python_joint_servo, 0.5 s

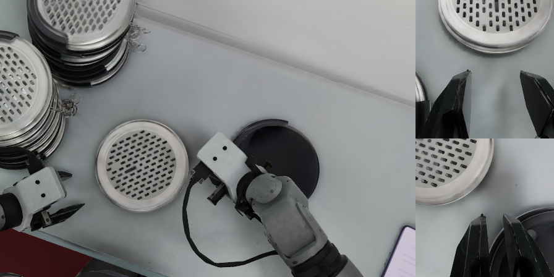R joints -53 -32 48 -11 38 63 23, 259 15 49, 12 56 -82, 96 -28 -5, 14. L joints 60 74 11 -31 -39 -3 -10, 132 201 43, 55 -44 -71, -62 -78 0, 44. Camera 147 -23 991, 16 8 -98, 43 -90 0
right.servo_j([-0.929, -0.555, 0.834, -0.188, 0.656, 1.107, 0.404])
right.gripper.move(0.014)
left.servo_j([1.052, 1.290, 0.187, -0.539, -0.687, -0.050, -0.180])
left.gripper.move(0.044)

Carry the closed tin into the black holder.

right.servo_j([-1.114, -0.384, 1.020, 0.416, 0.429, 0.408, 0.856])
right.gripper.move(0.000)
left.servo_j([0.956, 1.521, 0.248, -0.764, -0.996, 0.355, 0.079])
left.gripper.move(0.050)
